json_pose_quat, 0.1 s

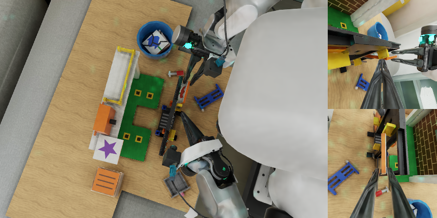R 221 -98 136, 19 73 -66, 93 8 35, 12. L 204 -7 146, 68 -69 -26, -20 -51 84, 0. Camera 202 130 955, 6 -17 -98, -94 -34 0
{"right": {"position": [0.221, -0.098, 0.136], "rotation": [0.165, -0.564, -0.716, -0.377], "gripper": 0.012}, "left": {"position": [0.204, -0.007, 0.146], "rotation": [0.484, 0.787, 0.101, 0.369], "gripper": 0.000}}

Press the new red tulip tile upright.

{"right": {"position": [0.215, -0.105, 0.143], "rotation": [0.167, -0.562, -0.716, -0.378]}, "left": {"rotation": [0.484, 0.787, 0.102, 0.369]}}
